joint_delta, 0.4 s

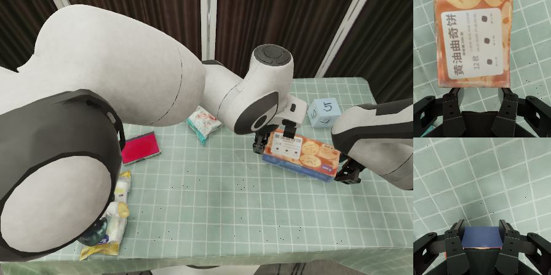R joints -22 9 7 -147 19 156 31, 437 -353 72, 5 14 -99, -95 31 -1, 50. L joints -10 34 -28 -111 13 144 20, 501 -144 80, -2 -13 -99, -95 31 -2, 50. Camera 133 -2 756, 48 3 -88, 6 -100 0

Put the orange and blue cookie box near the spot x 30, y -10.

R554438532430509511558501 L552435471388480541501499
